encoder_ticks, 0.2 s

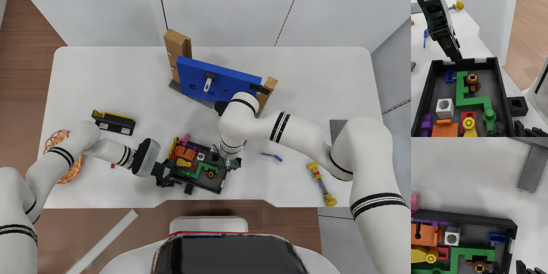R joints 69 108 -137 -62 -105 -82 250, 260 -50 74, -19 2 -98, -18 -98 1, 26. L joints -37 -96 142 41 57 65 -56, 232 99 29, -24 -66 -71, -94 34 0, 19. Camera 147 19 872, 25 -1 -97, -2 -100 1
2831,3273,491,1348,853,1111,4897,26,1622,957,3663,2518,2692,2790,1411,19

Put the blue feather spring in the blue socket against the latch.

2778,3171,446,1182,807,1104,4841,26,1624,952,3665,2522,2695,2783,1408,0
